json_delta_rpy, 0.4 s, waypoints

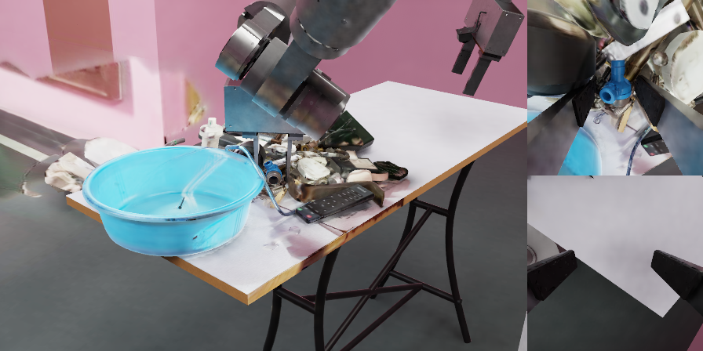R 407 -426 146, 29 1 -96, 63 -75 18, 94. L 552 15 27, 6 -6 -100, -80 -61 -1, 46. Camera -113 776 467, 61 -68 -40, -74 -67 0

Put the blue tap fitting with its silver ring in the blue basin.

{"right": {"position": {"x": 0.1, "y": 0.0, "z": 0.0}, "rotation": {"roll": 0.0, "pitch": 0.0, "yaw": -0.1}}, "left": {"position": {"x": -0.3, "y": -0.2, "z": 0.3}, "rotation": {"roll": 0.0, "pitch": 0.0, "yaw": -0.5}, "grip": 0.00}}
